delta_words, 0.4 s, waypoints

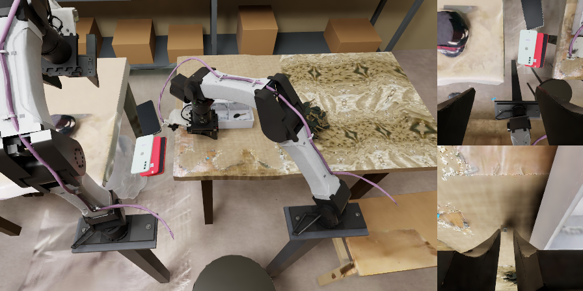R -8 760 546, 0 100 0, -6 0 100, 17. L -339 473 498, -5 88 47, 100 1 8, 87. Camera 777, 1 83 55, 100 -1 0

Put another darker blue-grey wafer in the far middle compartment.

R right 4 down 7 near 3 tipnear 1 L right 0 tipaway 0 open 1
